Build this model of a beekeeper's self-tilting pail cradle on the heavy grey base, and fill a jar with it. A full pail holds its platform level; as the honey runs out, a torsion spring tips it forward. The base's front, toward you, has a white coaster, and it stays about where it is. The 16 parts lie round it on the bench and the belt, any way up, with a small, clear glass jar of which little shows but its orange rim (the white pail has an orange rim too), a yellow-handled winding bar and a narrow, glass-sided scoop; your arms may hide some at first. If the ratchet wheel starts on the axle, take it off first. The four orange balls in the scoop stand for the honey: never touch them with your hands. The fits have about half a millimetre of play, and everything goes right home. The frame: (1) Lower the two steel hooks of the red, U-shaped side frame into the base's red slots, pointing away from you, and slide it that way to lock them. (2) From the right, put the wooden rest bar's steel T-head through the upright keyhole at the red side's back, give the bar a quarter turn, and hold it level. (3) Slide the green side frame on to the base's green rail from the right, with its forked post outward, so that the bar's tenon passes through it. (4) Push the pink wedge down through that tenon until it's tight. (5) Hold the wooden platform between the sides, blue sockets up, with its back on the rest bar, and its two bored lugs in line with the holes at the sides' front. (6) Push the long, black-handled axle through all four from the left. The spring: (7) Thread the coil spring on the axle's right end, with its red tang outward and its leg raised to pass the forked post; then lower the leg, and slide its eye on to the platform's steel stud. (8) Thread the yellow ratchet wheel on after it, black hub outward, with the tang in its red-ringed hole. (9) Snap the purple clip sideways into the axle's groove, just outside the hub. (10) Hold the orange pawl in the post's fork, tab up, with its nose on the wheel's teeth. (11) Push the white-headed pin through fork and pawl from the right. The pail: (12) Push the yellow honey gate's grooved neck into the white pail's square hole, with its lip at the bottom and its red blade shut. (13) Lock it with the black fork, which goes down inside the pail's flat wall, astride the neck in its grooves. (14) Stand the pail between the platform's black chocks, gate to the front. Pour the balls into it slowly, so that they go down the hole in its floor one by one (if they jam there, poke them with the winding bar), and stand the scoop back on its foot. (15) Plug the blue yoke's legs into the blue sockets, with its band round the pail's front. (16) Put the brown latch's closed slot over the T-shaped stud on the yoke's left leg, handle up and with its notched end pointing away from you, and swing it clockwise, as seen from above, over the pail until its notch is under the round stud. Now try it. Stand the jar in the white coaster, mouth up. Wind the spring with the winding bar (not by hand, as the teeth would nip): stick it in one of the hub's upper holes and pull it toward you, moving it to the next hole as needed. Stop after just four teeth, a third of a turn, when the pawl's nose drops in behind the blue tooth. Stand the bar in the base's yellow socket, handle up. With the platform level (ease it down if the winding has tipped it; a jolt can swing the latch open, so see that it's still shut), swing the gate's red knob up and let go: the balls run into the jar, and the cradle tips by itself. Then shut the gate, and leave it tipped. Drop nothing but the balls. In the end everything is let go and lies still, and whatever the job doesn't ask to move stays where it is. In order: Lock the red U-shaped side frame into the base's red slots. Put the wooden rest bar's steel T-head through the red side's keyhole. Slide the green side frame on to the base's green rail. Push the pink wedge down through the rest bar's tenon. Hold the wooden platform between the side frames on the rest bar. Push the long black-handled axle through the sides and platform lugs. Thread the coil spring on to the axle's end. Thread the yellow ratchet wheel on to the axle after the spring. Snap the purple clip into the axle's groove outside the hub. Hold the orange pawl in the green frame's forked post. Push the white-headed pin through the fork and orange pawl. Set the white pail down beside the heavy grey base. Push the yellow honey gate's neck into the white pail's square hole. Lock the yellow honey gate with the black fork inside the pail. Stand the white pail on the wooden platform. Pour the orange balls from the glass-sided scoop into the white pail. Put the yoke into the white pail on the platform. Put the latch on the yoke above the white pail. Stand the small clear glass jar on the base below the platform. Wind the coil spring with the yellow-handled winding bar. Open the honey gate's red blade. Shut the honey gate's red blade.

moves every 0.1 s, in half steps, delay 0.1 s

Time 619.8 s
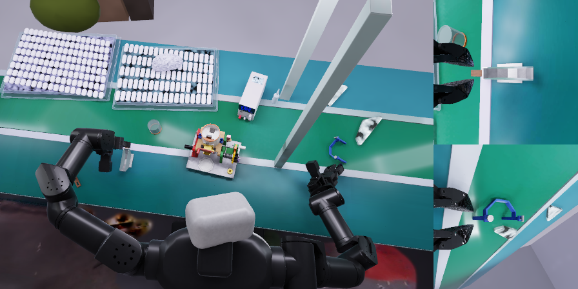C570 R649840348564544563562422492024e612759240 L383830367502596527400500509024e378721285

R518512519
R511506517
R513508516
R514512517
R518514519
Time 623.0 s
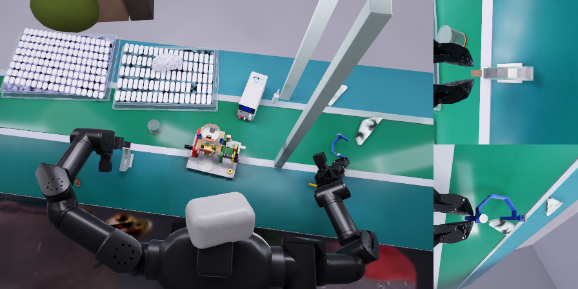C570 R656834355564545562563422491010e613757243 L383830367502596527400500509024e378721285

R471506477501496502491e504498473
R457510463501494504491e504498461
R443510451502492506491e504494448
R435504442503492507491e507490438
R425500432503492507491e507484432
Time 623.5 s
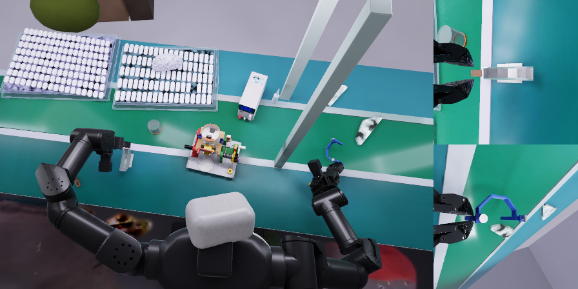C570 R646835348560545566565424492010e614756235 L383830367502596527400500509024e378721285

R417490426505492509491e507476430
R409482419503492510491e509468428
R405472417504492512491e509460428
R399462417504490512491e509452431
R398456415503490513491e510446436
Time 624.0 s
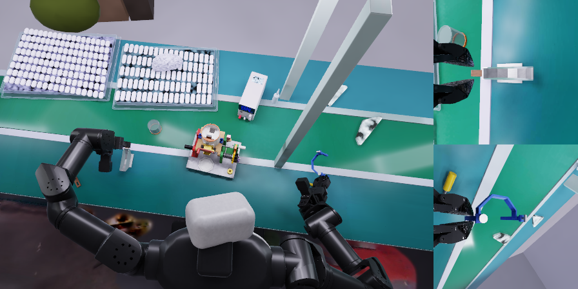C570 R622828328551546573572431493010e616747217 L383830367502596527400500509024e378721285

R398448418503492516491e509440444
R400442421503494516491e509438451
R402438427501494517491e510438461
R406438432501494517491e508438468
R414438441500494516491e508442475
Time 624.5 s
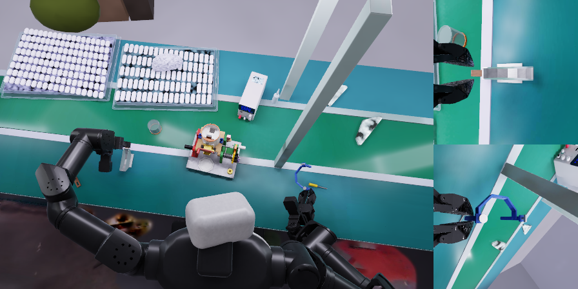C570 R597812310540550577581442495010e619733206 L383830367502596527400500509024e378721285

R423444446497496515491e507448484
R435448458499498514491e507454489
R447456466500498513491e505462493
R460468473500498510491e503470495
R477482485e502482496
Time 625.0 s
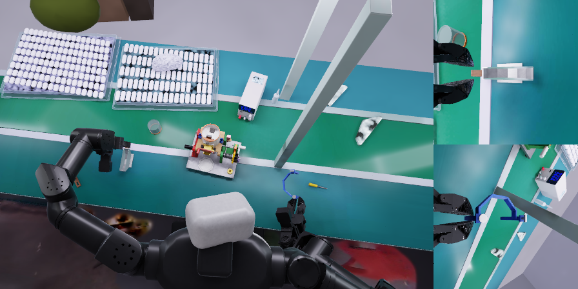C570 R583801300533554577587451497010e620724203 L383830367502596527400500509024e378721285

R491494492e502494499
R497500497
hold
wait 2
R496500501498498501491e499500498
R483502508499496506491e499504498
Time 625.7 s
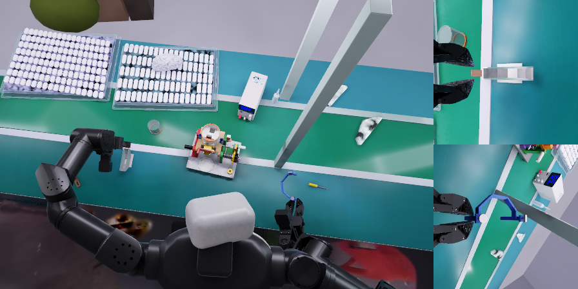C570 R581799299532555577588452498010e620722203 L383830367502596527400500509024e378721285

R470502517500492510491e496512498
R455504524500486513491e493520495
R439504529500482516491e492528496
R425500535501480520491e490536498
R409494537502476524491e490540500
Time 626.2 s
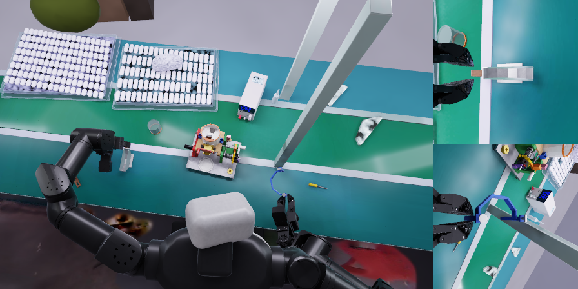C570 R569801304516558580592462510010e619726203 L383830367502596527400500509024e378721285

R398488539503470526491e488544504
R387480538503466526491e488548507
R380472533504464527491e486554511
R371460528505460529491e485556517
R370454518506458526491e485558523
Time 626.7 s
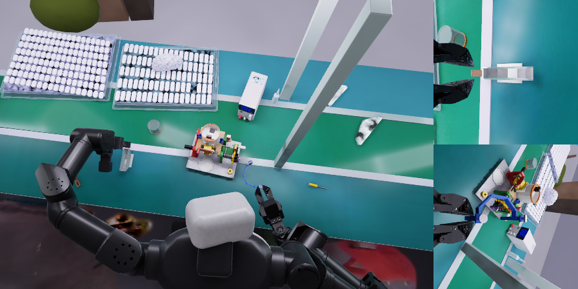C570 R537796312473556578590486542010e616739206 L383830367502596527400500509024e378721285

R370444508506456526491e483558529
R371438496506452523491e482558535
R378434486506452521491e484556541
R385432475506452521491e484552547
R396432463507452518491e484546547
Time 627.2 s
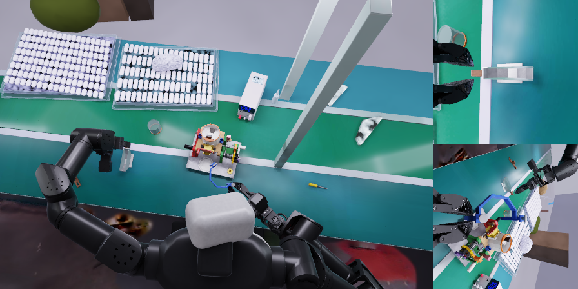C570 R504782309432544558565500576010e612752214 L383830367502596527400500509024e378721285

R409438455507454515491e484542547
R421440450507456512491e485536548
R436448449506458511491e485532548
R448454452506462508491e487528544
R460466457505468503491e489522540
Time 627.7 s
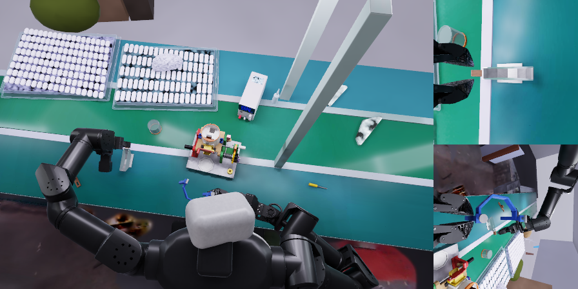C570 R486769295410534528531502595010e609760225 L383830367502596527400500509024e378721285

R470472463505474503491e491516533
R479476471503482503491e493510523
R489486483501490502491e496506514
R495492494e497504505
R497498500
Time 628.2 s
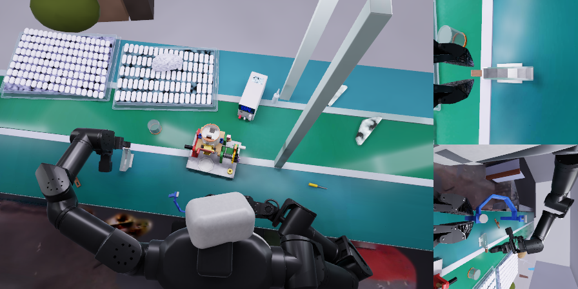C570 R482765289407533516517500599010e607763231 L383830367502596527400500509024e378721285

hold
hold
hold
R500504510e497504500
R507518538503502497491e489510509
R519536577507506492491e481520521
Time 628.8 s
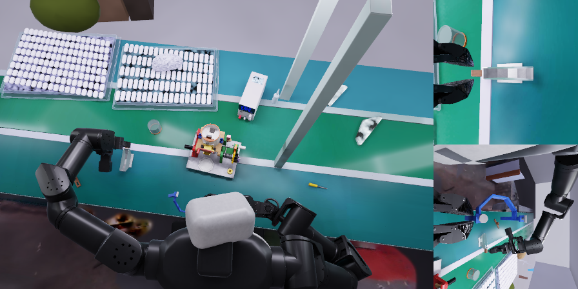C570 R482766291407533516517499599010e606764232 L383830367502596527400500509024e378721285

R528550611507510489491e469530535
R535562636504510486491e459536548
R540570648505510483491e451538560
R543574655502510480491e444536571
R540574648496508480491e439530580
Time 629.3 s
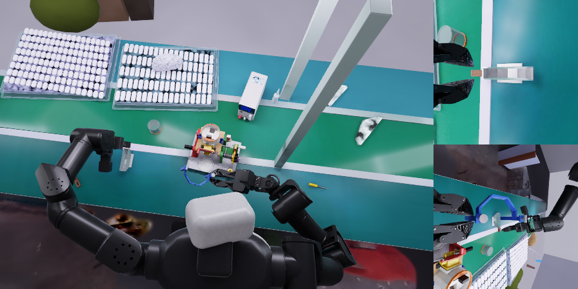C570 R491783325414545525524491597010e596772244 L383830367502596527400500509024e378721285

R536570640494506479491e437522587
R531566624491504479491e435512588
R523558605488502479491e437504587
R515548586486498480491e439496583
R508536568488498482491e445490575
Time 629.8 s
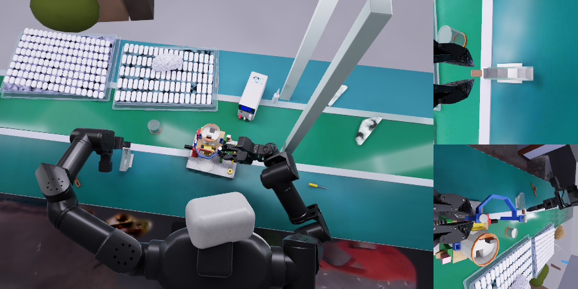C570 R499799353425563522524495597010e581775264 L383830367502596527400500509024e378721285

R503526552489498483491e454488561
R501516533490498488491e464488547
R501508520494498492491e479492528
R499504508e492496512
hold
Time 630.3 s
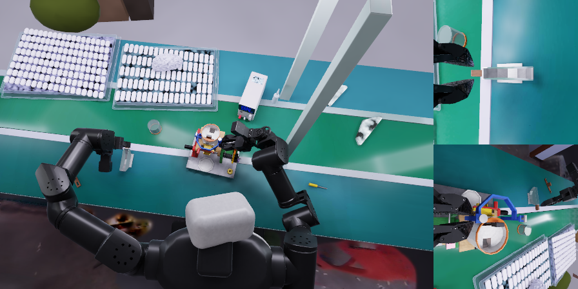C570 R500803361432571516522499597010e573773275 L383830367502596527400500509024e378721285

hold
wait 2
R501502507
R504504515
R504504517
R505502516
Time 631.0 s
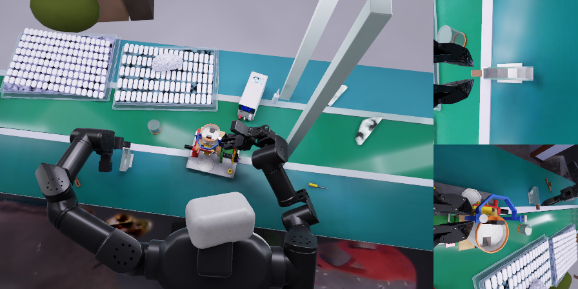C570 R501804363432571516522499598010e573773276 L383830367502596527400500509024e378721285

R504502515e513488513
R504502515e514488511
R509504511
R506504511
R506504511
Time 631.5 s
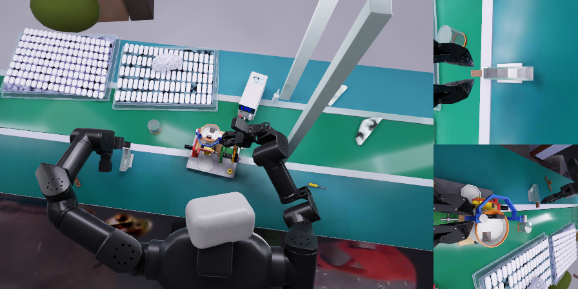C570 R501805366432571516522499598010e574771279 L383830367502596527400500509024e378721285

R505504509
R502502506
R501502507e513490507
R501500507e515488509
R509504508
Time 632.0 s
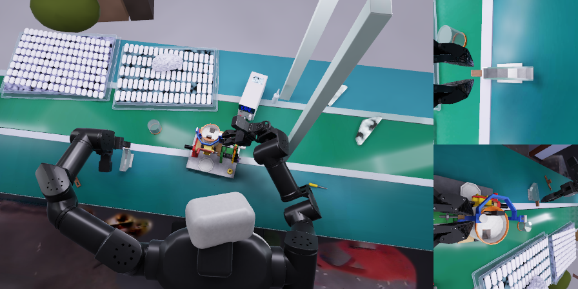C570 R501805368431571516522499598010e574770280 L383830367502596527400500509024e378721285

R506504508
R506504508
R506506508
R503506507
R503506507
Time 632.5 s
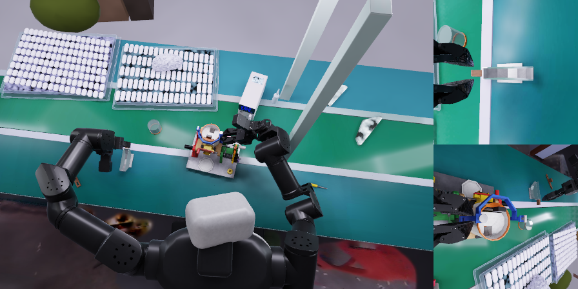C570 R502806370432571516522499598010e575768282 L383830367502596527400500509024e378721285

R501500507e511490507
Re512492506
R504502499
R503502500
hold
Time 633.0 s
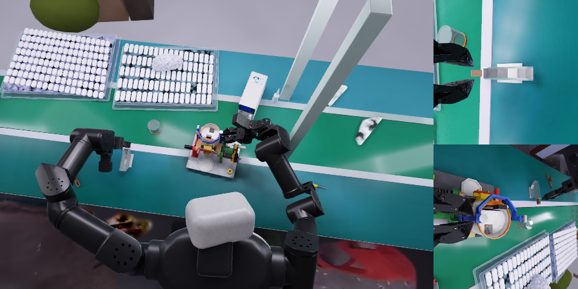C570 R502806371432571516522499598010e576767283 L383830367502596527400500509024e378721285

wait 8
R501498502
R501496502
R501500502
R500504500
R500508500
R500506500
R499504498
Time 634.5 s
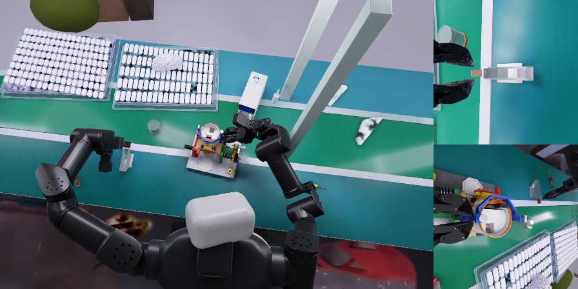C570 R503807371432571516522499597010e576767283 L383830367502596527400500509024e378721285

Re505494503
Re505494503
hold
hold
hold
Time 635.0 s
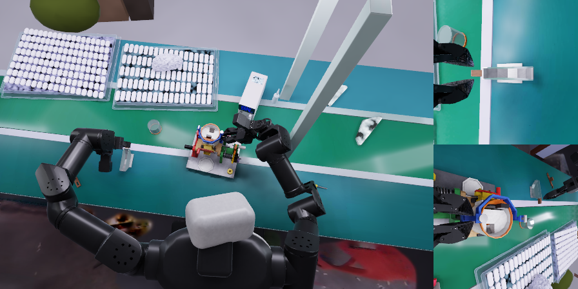C570 R503807371432571516522499597010e577767283 L383830367502596527400500509024e378721285

R500502500
R499504498
R499506498
R499508498
R500510500
R499510498
R499510498
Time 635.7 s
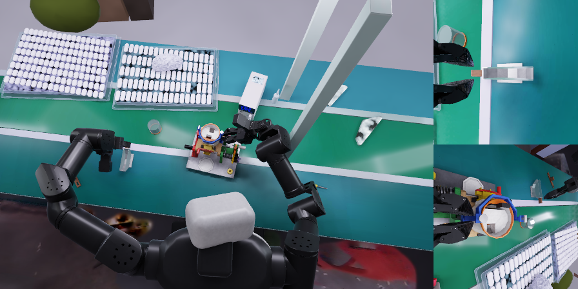C570 R503808371432571516522499598010e577767283 L383830367502596527400500509024e378721285

R499512498
R497510500
R497508500e505494503
R498504501e505494503
hold
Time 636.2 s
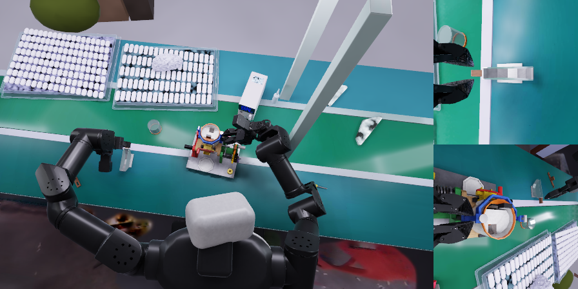C570 R502810371432571516522499597010e578767282 L383830367502596527400500509024e378721285

hold
R499504498
R499506498
R500510500
R500510500
R500510500
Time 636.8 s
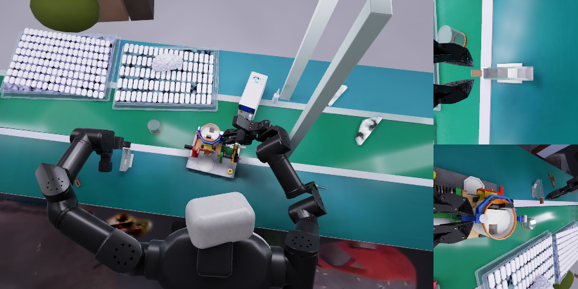C570 R502811371432571516522499598010e578767282 L383830367502596527400500509024e378721285

R497510500
R497510500
R499510498
R500510500
R500510500
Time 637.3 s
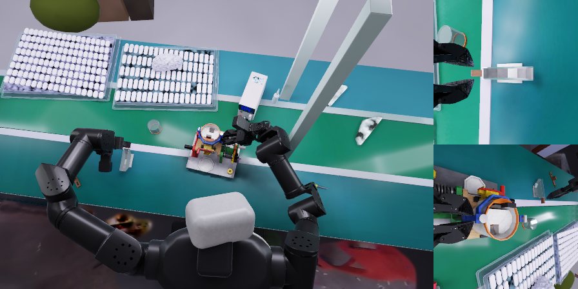C570 R502813371432571516522499598010e578767282 L383830367502596527400500509024e378721285

R500508500
R500508500
R500508500
R500506500
R500506500
R500508500
R500508500
R500508500
R500508500
R500508500
R500508500
R500508500
R500508500
R500504500
R501502502
hold
R504502499497502500491
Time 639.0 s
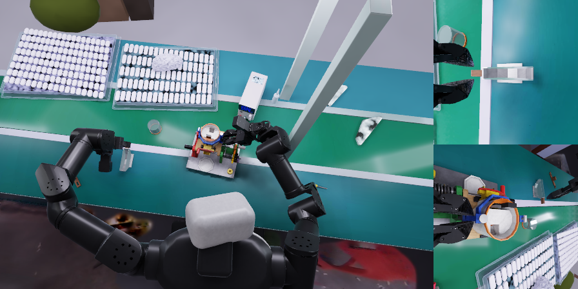C570 R502813371431571516522499598010e577767282 L383830367502596527400500509024e378721285

R503502497498500501491
R503502497500498500491
R502504496
R499504496
R499504496499502498491
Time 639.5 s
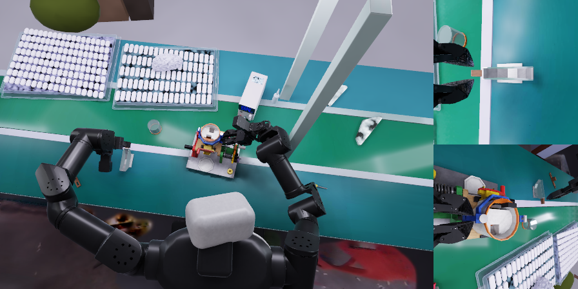C570 R502813371431571516521499598010e578767282 L383830367502596527400500509024e378721285

R497504497
R497504500
R497504503498496501491
R500504503498498501491
R501504502
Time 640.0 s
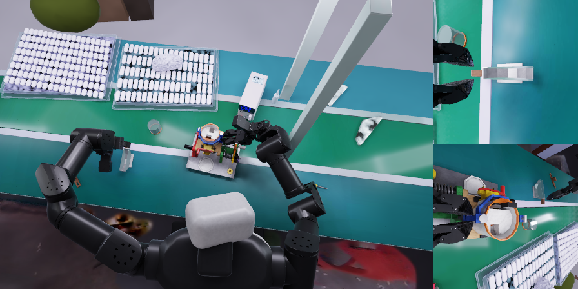C570 R502813371431571515521500598010e577766283 L383830367502596527400500509024e378721285

R502504499e510496500
R502506496e512498498
R503506497
R503506497
R503506497
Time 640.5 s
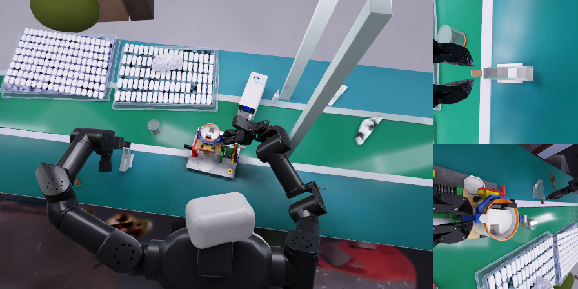C570 R502813371431571515521500598010e578766283 L383830367502596527400500509024e378721285

R503506497
R503506497
R503506497
R503506497
R503506497
R503506497
R503506497
R503506497
R503506497
R503506497
R502504499500502500514
R502502499500500500510
R509492498499502496508
R517482496498502491500
R519474498501502489500
R513482497501500492500
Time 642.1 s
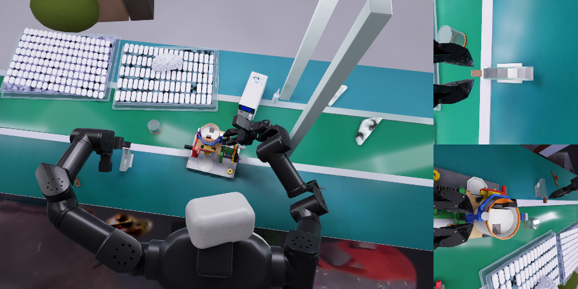C570 R505811371436575516523499597018e580765284 L383830367502596527400500509024e378721285

R512484496499500493500
R517482496500502490500
R519476498501502489500
R512482498502502493500
R504492499
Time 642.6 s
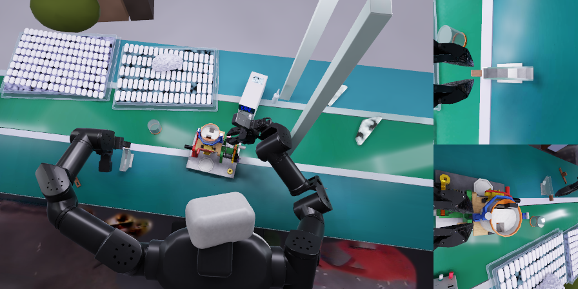C570 R509807370441579517525498597018e582762285 L383830367502596527400500509024e378721285

hold
hold
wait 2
L469484500503492500500e491492489
L413456491507478502500e473480460
L396448486509474505500e467478450
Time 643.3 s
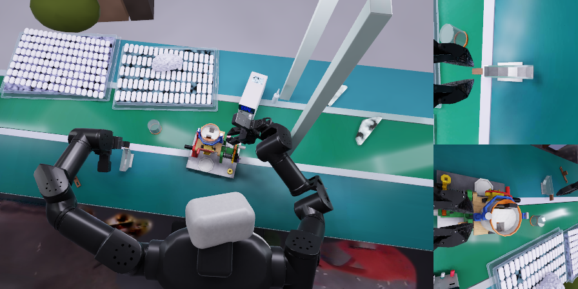C570 R509806370442579517525497597018e582762285 L376827367500596529400500502024e377720283

L440470489505486503500e479488468
L492492499
L506500501
hold
hold
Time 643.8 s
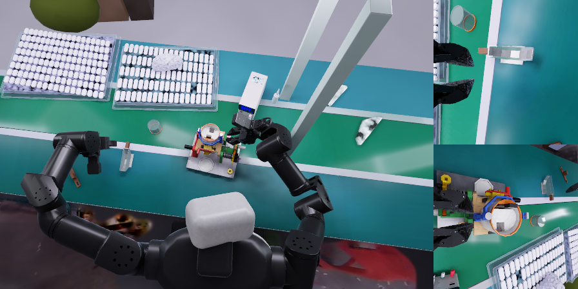C570 R509806370442579517525497597018e582762285 L368823365497595531400498496024e373718278

hold
L480510485499494498500e498500494
L428534445493476495500e492502483
L354558392488452492500e486504470
L297564351489438496500e483506460
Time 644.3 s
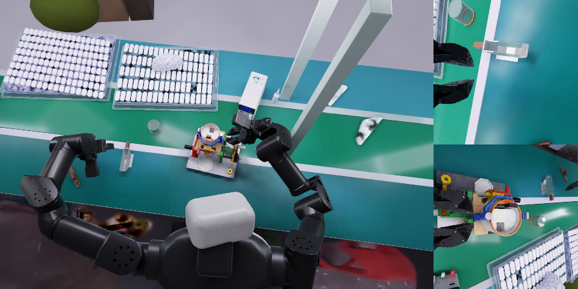C570 R509806370442579517525497597018e582762285 L361827359498596529401502485024e373718276

L278548337493436503500e482506455
L306526349495446507500e485506463
L369508398498464507500e491504476
L441500455498484504500e498502491
L488498494
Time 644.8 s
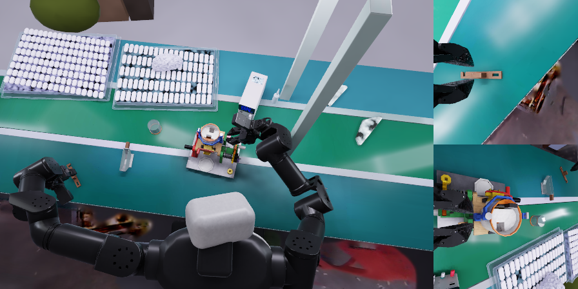C570 R509806370442579517525497597018e582762285 L319835328486597521416500445024e369719267

hold
hold
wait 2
L498512504
L496524508
L494530505
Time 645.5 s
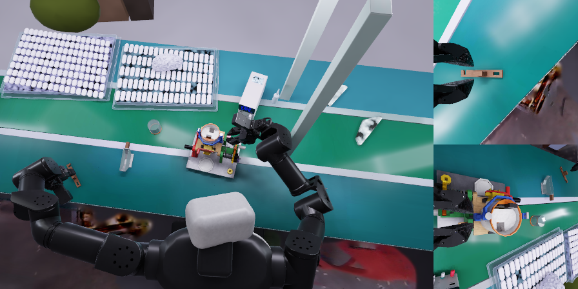C570 R509806370442579517525497597018e582762285 L319836329486597522417501444024e370720269

L493524501500500500500
L492524499
L490528500
L493530501
L492524499
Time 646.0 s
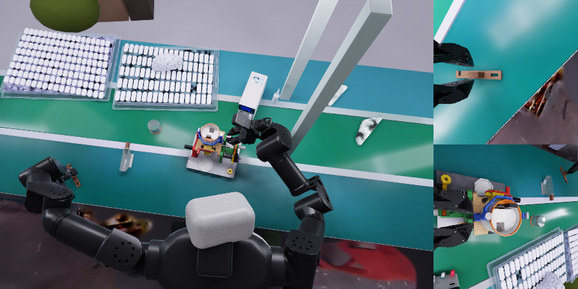C570 R509806370442579517525497597018e582762285 L318842330487597522417502444024e374726275

L490518498
L492516499
L496510498498500501476
L497504497498500501476
L497500497498500501483
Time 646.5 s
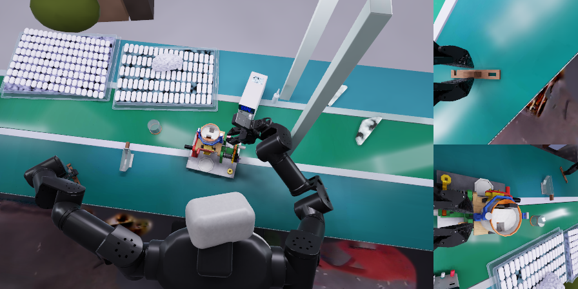C570 R509806370442579517525497597018e582762285 L317846331487597522417501444012e377732279

L497500497498500501489
L497500497498500501489
L499500498500500500489
L499488498
L499476498
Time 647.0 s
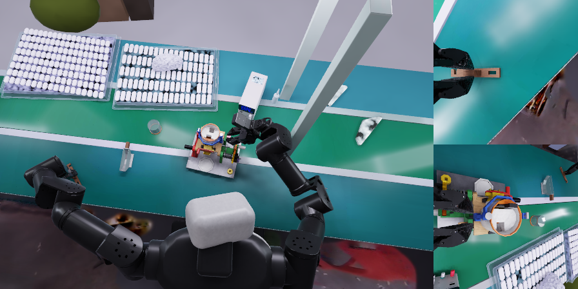C570 R509806370442579517525497597018e582762285 L317846331487597522417501444012e377730279

L497468497
L500470500
L500470500
L500468500
L500472500
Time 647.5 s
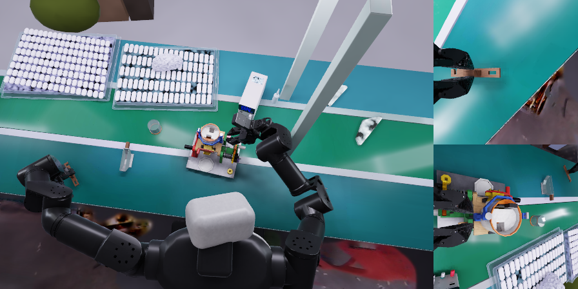C570 R509806370442579517525497597018e582762285 L317838330486597521417500444012e373724275

L500484503
L501496502
hold
hold
hold
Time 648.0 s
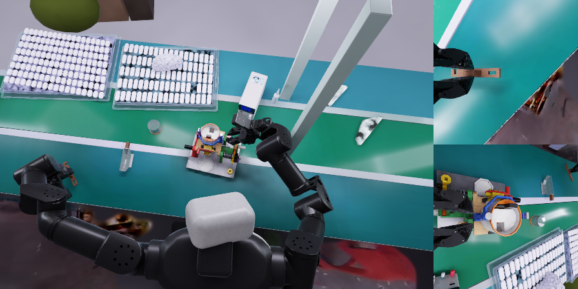C570 R509806370442579517525497597018e582762285 L317836330487597522417501444012e372722275

hold
L519496526502502499490e505498509
L579490591505508496490e515494534
L668476676508518488490e533488566
L758448736513532482490e553478594
L681456660510522487490e537482562
L717432654510528487490e548472566
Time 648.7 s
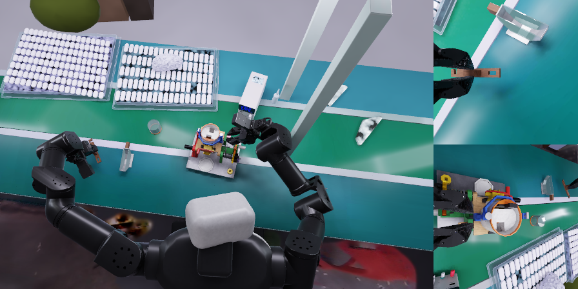C570 R509806370442579517525497597018e582762285 L350830363497596528411510455012e379719286

L792394660507536489490e569456583
L756408638508534488490e560462567
L757390598507536492490e567456561
L784370561503542500490e580442561
L750386558508538494490e567450548
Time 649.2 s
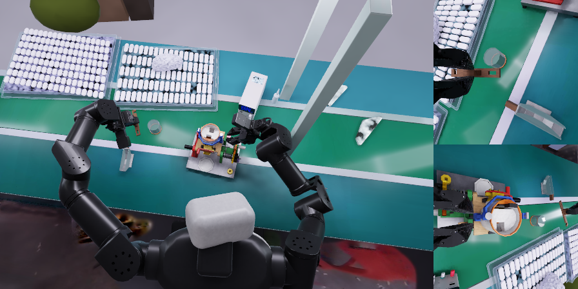C570 R509806370442579517525497597018e582762285 L418804394512594531403518485012e395709302

L713394518506536501490e565452535
L696400485502536509490e569450531
L738382480504544502490e579442531
L635428479504526505490e549462517
L547476488503510503490e517486505
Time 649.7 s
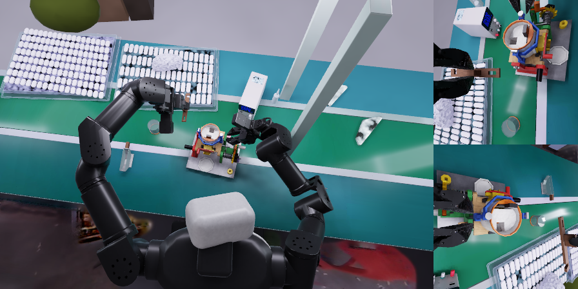C570 R509806370442579517525497597018e582762285 L463781394519594529402516512012e410698311

L510498497
hold
hold
hold
L527524486499504508490e522500508
L574568455500512526490e558500520
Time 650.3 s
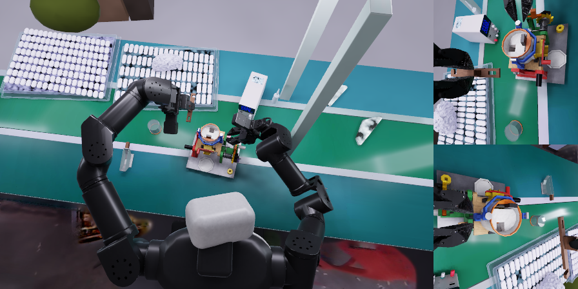C570 R509806370442579517525497597018e582762285 L467780393518594530402514515012e413696312

L589582435497518531490e570500523
L553550452495514517490e544502513
L507514489
L496502501
hold
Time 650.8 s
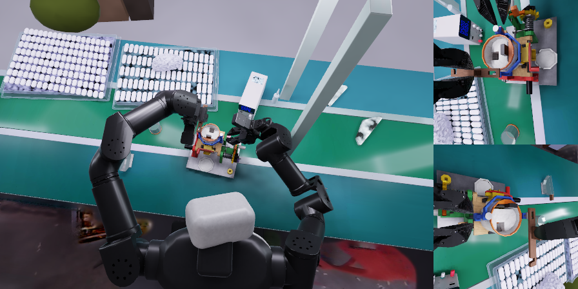C570 R509806370442579517525497597018e582762285 L479791385507596528403501522012e422696315

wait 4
L498500501501498502490
L494502502
L497506500
L497508500
L500510500
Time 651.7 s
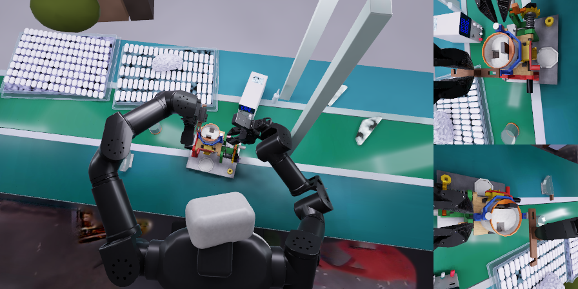C570 R509806370442579517525497597018e582762285 L478791386506596529402500521012e421696315

L500508500
hold
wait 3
L502504499
L502508499
L502506499
